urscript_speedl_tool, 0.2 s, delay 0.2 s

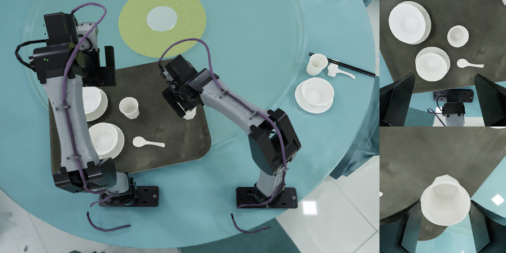R -34 914 417, -27 91 31, 75 -1 66, 65. L -279 717 402, -2 88 47, 100 1 1, 87. Camera 1003, -3 94 35, 100 3 0

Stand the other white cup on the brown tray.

speedl(in_tool([-0.022, -0.001, 0.044, 0.01, 0.01, 0.00]), a=5) # right
rq_move(104) # right
speedl(in_tool([0.000, 0.000, 0.000, 0.00, 0.00, 0.00]), a=5) # left
rq_move(0) # left
